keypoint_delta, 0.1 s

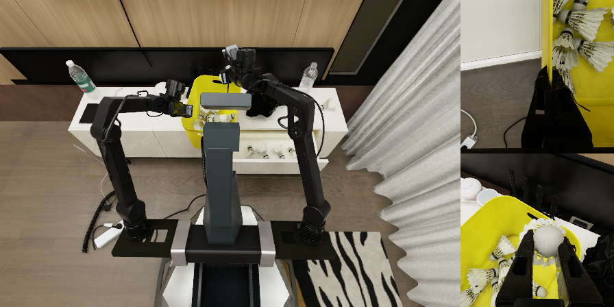R -10 625 732, -37 42 83, 92 0 40, 21. L -200 770 633, 14 82 56, 99 -5 -16, 3. Camera 950, 0 88 48, 100 0 0

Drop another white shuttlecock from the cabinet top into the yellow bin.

R498501500519500509480500492 L500500500496500501504500499
